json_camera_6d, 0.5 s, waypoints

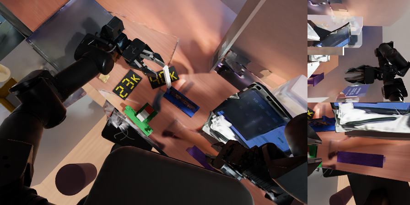R 165 139 602, -19 6 98, -62 77 -16, 24. L 12 -109 709, 77 56 -30, -62 77 -15, 34. Camera 853, 0 -20 -98
{"right": {"position": [0.165, 0.139, 0.602], "rotation": [0.763, 0.637, 0.109, -0.619, 0.769, -0.162], "gripper": 0.024}, "left": {"position": [0.012, -0.109, 0.709], "rotation": [-0.141, -0.302, -0.943, -0.619, 0.770, -0.154], "gripper": 0.034}}

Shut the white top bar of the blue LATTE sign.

{"right": {"position": [0.165, 0.138, 0.602], "rotation": [0.763, 0.637, 0.110, -0.619, 0.769, -0.161], "gripper": 0.024}, "left": {"position": [0.040, -0.091, 0.697], "rotation": [-0.130, -0.299, -0.945, -0.618, 0.770, -0.159], "gripper": 0.031}}
